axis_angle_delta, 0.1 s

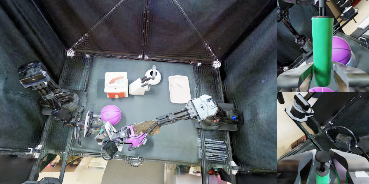R -242 184 265, -26 87 -43, 65 48 58, 25. L -162 180 174, -12 -99 -9, -75 15 -65, 24. Camera -296 0 1042, 39 1 -92, 8 -100 2

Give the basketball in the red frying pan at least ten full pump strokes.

right position: 1.1 0.2 -1.3; rotation: -0.74 -0.45 -0.50 2.0; gripper: 0.0
left position: 0.1 -0.1 -0.1; rotation: 0.05 0.95 0.30 0.2; gripper: 0.0
